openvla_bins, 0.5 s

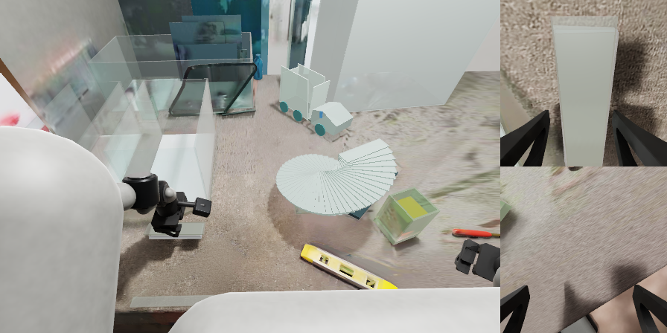R 505 228 535, 24 38 89, 85 37 -39, 89. L -208 168 701, 2 69 72, -1 72 -69, 55. Base. Camera 650, -2 -70 -71

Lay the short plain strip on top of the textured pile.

128 128 128 128 128 128 253 129 117 110 128 130 126 160 128 128 128
